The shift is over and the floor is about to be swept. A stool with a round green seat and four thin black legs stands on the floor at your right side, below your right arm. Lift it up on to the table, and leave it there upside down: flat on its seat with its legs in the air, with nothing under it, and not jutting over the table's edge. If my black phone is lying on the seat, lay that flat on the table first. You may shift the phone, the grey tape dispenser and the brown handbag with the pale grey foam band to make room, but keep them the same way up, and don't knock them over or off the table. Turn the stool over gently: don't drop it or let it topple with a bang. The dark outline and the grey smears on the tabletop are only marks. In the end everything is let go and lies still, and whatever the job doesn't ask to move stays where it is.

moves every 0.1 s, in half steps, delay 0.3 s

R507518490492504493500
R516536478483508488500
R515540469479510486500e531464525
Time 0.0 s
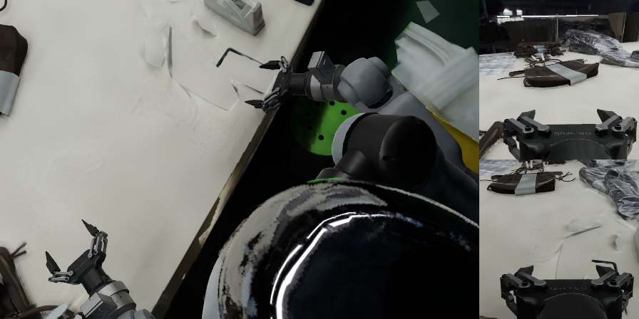C575 R501709358424558529537501593103e614670266 L392710265431528567571502571102e505683146

R515540469481510484500e573408575
R520552460478508481500
R526562451475508476500
R518542464482506483500e536424588
R515540464484504485500
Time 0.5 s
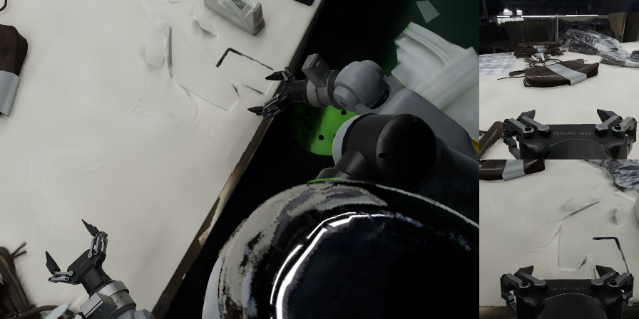C575 R504717355433568528546510588103e621662273 L392710265431528567571502571102e505683146

R519552461480510483500
R516542468485508486500e504468569
R516544468485508486500e498480561
R523558463481512482500
R519550471485508484500
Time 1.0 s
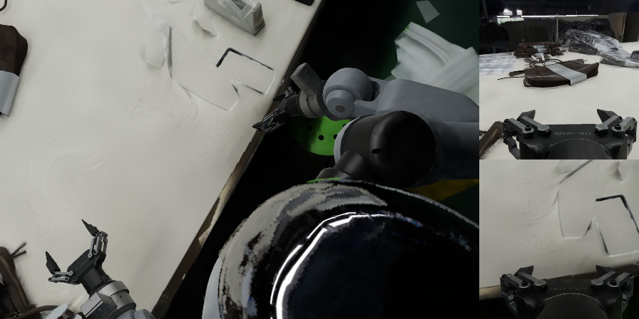C575 R509729346447582519556518581103e629645295 L392710265431528567571502571102e505683146

R515548474486510485500e487500557
R522556469484512482500e483504565
R521554467485510484500
R517554470488512484500
R519560468487512482500e473518557
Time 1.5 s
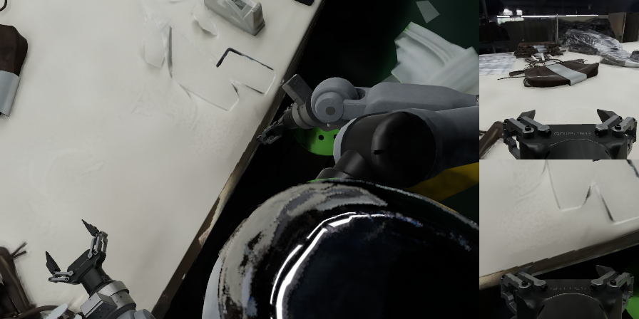C575 R514742337461592511567520571103e627645309 L392710265431528567571502571102e505683146

R517564465487514482500e470514567
R523566470491510482500
R519566466492510483500
R518566467492512483500e472544519
R509544476493508490500e475516536
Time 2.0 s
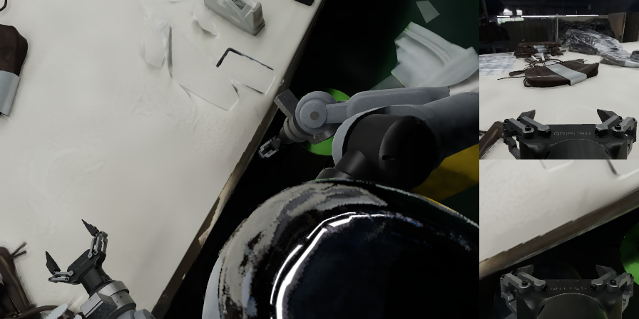C575 R519757329477597503578516561103e621650321 L392710265431528567571502571102e505683146

R515546484499504488500
R517560480501506484500
R516568468499508486500e471554491
R510546480498504491500e478524514
R515548486504500489500
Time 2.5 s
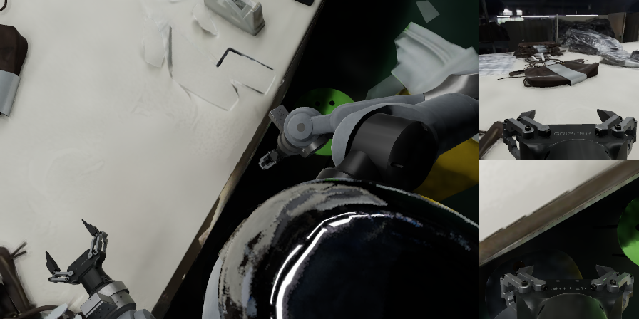C575 R523770322490599501584508554103e615660324 L392710265431528567571502571102e505683146

R519560488512500486500
R520572473509500486500
R513548480506500491500e477532492
R518548494513494490500e476530495
R525560504522486486500
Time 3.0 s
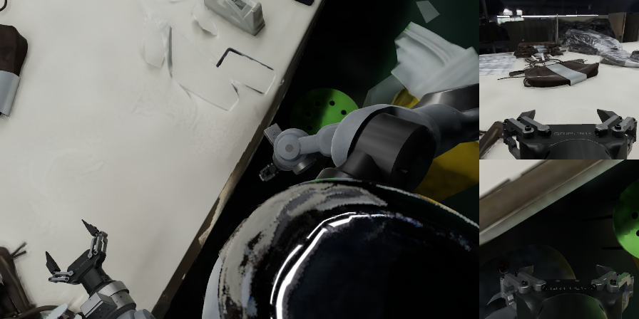C575 R526783318499600505585498553103e610670320 L392710265431528567571502571102e505683146

R524554492515490486500
R527546503518488487500
R534548522526482485500
R547550520525478484500
R551544529522476483500
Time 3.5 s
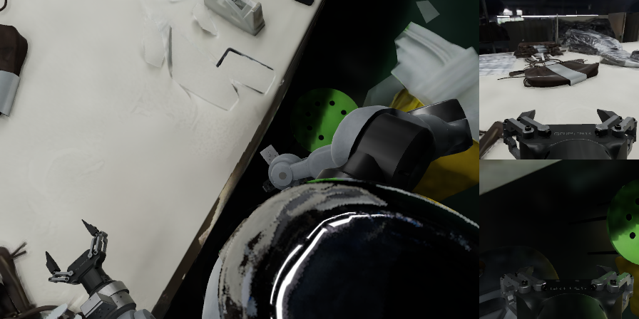C575 R531797317509597521580481557103e604680315 L392710265431528567571502571102e505683146

R559536539520476483500
R560530540518478481500
R545520531512484486500
R545518531508484484500
R554518539508480481500
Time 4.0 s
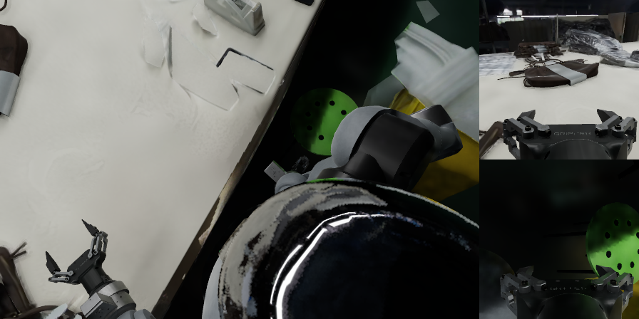C575 R542807325514589543563458566103e600684314 L392710265431528567571502571102e505683146

R553516538508482484500e504494505
R549514533505484486500e505492506
R547512527502486486500
R545508527505488486500
R532508523504490489500
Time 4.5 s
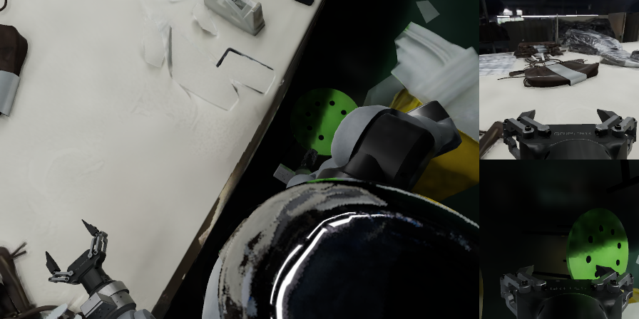C575 R553811334518583553546446570103e600683316 L392710265431528567571502571102e505683146

R520506513501494494500
R517504512501496494500
R517502512501494494500
R518504511501494494500e494496519
R518504511501496494500e493496520
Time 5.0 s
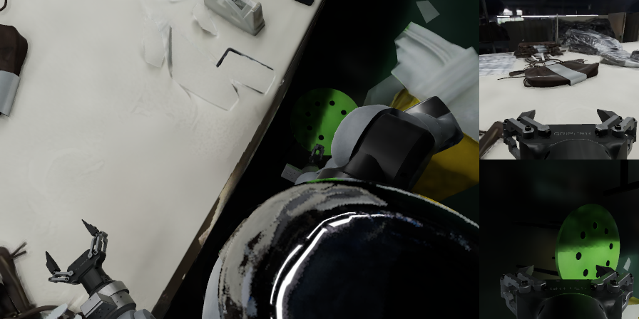C575 R560813338520581556536441573103e600682318 L392710265431528567571502571102e505683146

R512502513502496496500
R513502510502496496500
R514502509502496496500
R512502509
R508502507
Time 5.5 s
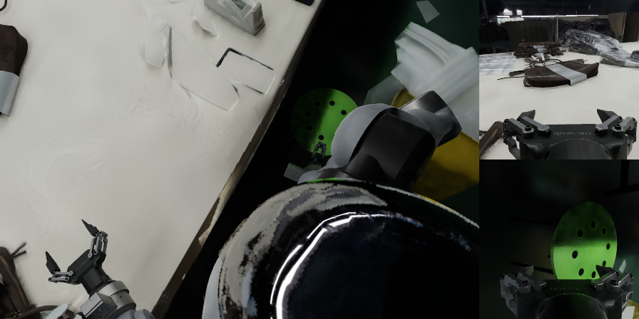C575 R564813340521580557530440574103e599682321 L392710265431528567571502571102e505683146

R505500504e496498511
R504500502e496498511
R504500505
R502500503
hold
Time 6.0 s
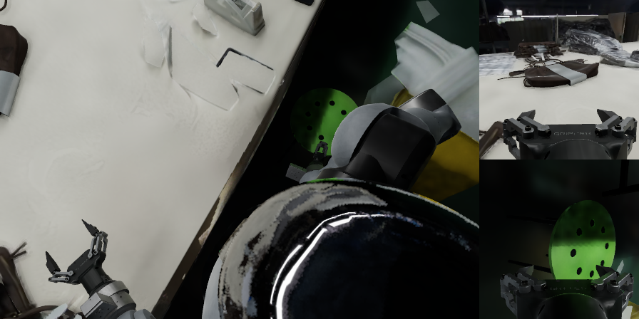C575 R565814341521579557528439574103e599681322 L392710265431528567571502571102e505683146

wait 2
R503512508505500496500
R506522515512502493500
R507540522517504492500
R510552527521506492500
R516554538518506491500
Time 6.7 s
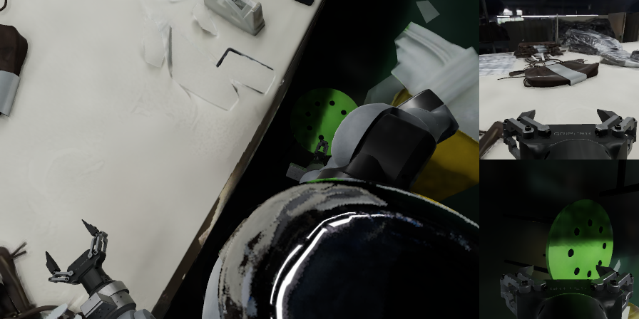C575 R566815343522577560527436572103e596683321 L392710265431528567571502571102e505683146

R520556540514504492500
R515534531509502496500
R517532530505500496500
R515540534503500498500
R514530532
